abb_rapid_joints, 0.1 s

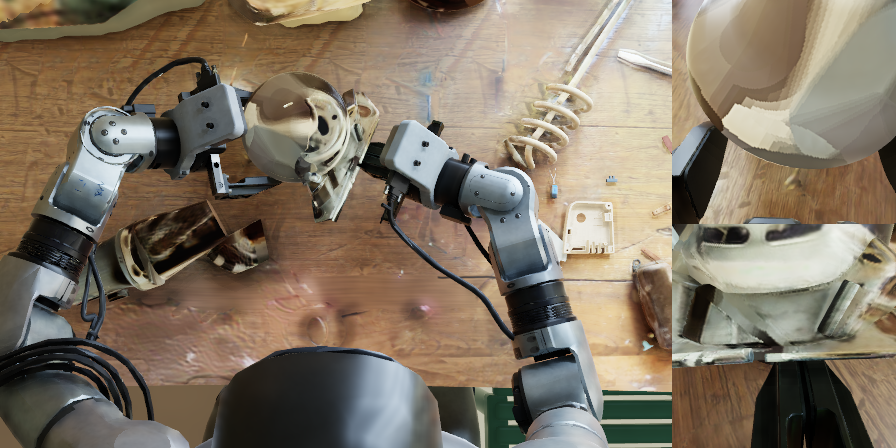R joints -31 -16 13 15 3 8 56, 298 -10 38, 33 87 -37, 92 -38 -7, 0. L joints -47 53 -39 18 -34 13 -58, 305 82 53, 14 -81 -57, -97 -23 8, 82. Camera 135 11 865, 11 -1 -99, 2 -100 1
T_ROB_R: MoveAbsJ [-30.7,-15.8,12.6,15.3,3.3,7.8,56.2], vmax, fine, tool0;
T_ROB_R: g_MoveTo 0.0;
T_ROB_L: MoveAbsJ [-46.7,52.5,-39.0,17.6,-33.6,12.8,-57.8], vmax, fine, tool0;
T_ROB_L: g_MoveTo 81.8;

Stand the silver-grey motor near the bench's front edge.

T_ROB_R: MoveAbsJ [-31.6,-15.5,11.6,13.5,4.5,6.5,56.4], vmax, fine, tool0;
T_ROB_L: MoveAbsJ [-47.9,52.7,-36.9,15.6,-34.5,10.8,-56.9], vmax, fine, tool0;
